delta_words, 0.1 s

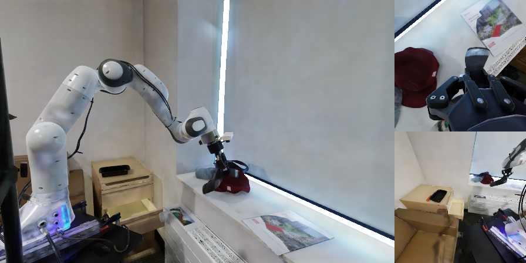R 158 317 947, 45 89 -10, -25 2 -97, 28. Camera 540, 0 13 99, 100 -2 0

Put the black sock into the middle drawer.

R left 40 up 8 near 4 cw 6 tipleft 1 close 28
